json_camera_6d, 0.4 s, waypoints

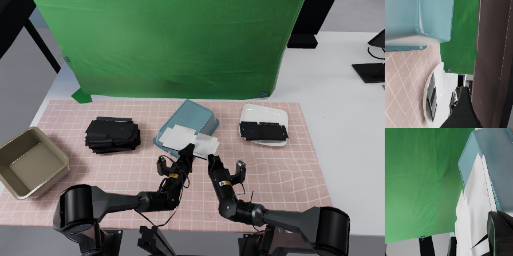R 71 111 820, -22 -61 77, 8 77 63, 0. L -7 91 839, 35 -63 69, 5 -73 -69, 51. Camera 941, 0 -56 -83
{"right": {"position": [0.071, 0.111, 0.820], "rotation": [0.974, -0.194, 0.120, 0.076, 0.772, 0.631], "gripper": 0.000}, "left": {"position": [-0.007, 0.091, 0.839], "rotation": [-0.935, -0.275, 0.224, 0.049, -0.726, -0.686], "gripper": 0.051}}

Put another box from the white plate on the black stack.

{"right": {"position": [0.071, 0.111, 0.820], "rotation": [0.973, -0.194, 0.121, 0.076, 0.772, 0.630], "gripper": 0.000}, "left": {"position": [-0.004, 0.088, 0.844], "rotation": [-0.935, -0.273, 0.226, 0.049, -0.732, -0.679], "gripper": 0.025}}
